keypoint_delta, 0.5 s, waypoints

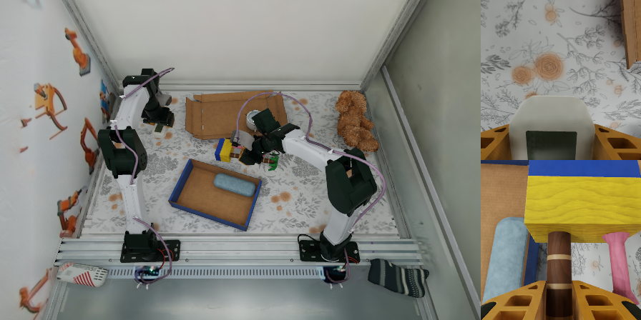R 10 828 494, -60 79 11, 24 4 97, 17. L -308 832 644, 2 99 12, 99 0 -17, 49. Camera 946, 0 87 50, 100 0 0

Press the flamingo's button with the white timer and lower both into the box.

R500470438495491526486488494 L537479423454500514542502479
